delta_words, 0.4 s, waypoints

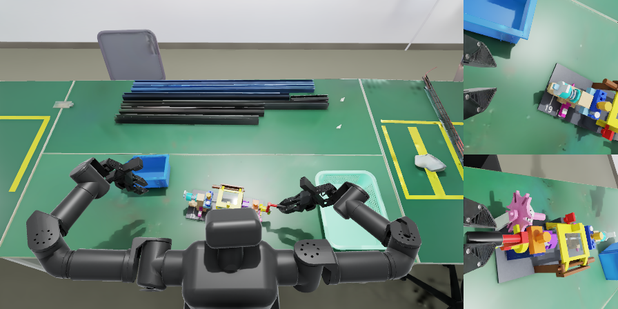R 228 1222 493, -75 66 1, 19 20 96, 21. L -405 1150 556, 40 91 10, 25 -1 -97, 29. Camera 1384, 0 84 54, 100 1 0

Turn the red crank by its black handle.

R right 6 down 18 away 45 tipaway 0 close 21 L right 0 open 1
